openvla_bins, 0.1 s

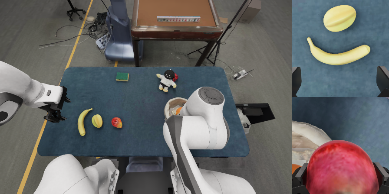R 183 149 621, 0 47 88, -87 43 -23, 66. L -396 63 583, 2 41 91, 3 91 -41, 83. Camera 848, -1 -41 -91

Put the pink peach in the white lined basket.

137 123 134 131 128 129 80 128 128 128 128 128 128 248
